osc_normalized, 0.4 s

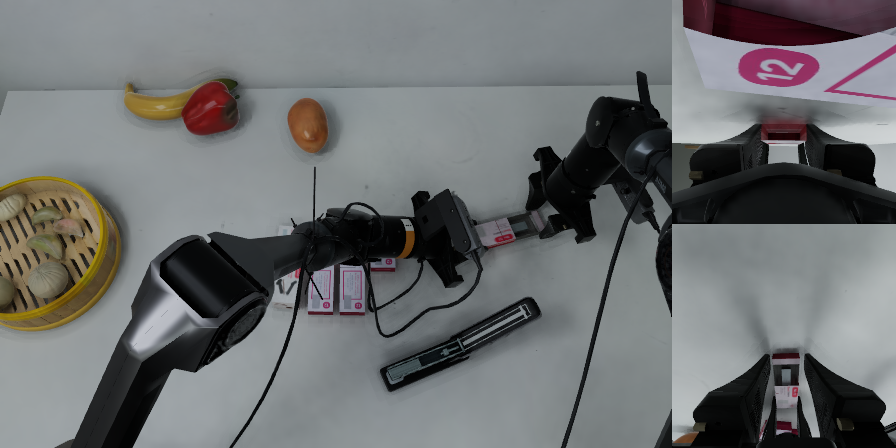R 397 -264 21, -6 15 -99, -96 -29 1, 42. L 366 -161 17, 24 -81 -54, 96 29 -1, 36. Camera 3 2 830, 43 4 -90, 3 -100 -3

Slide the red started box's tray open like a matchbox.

[-0.028, 0.107, 0.067, -0.192, -0.066, -0.005, 0.17, 0.000, 0.000, 0.000, 0.000, 0.000, 0.000, 0.30]
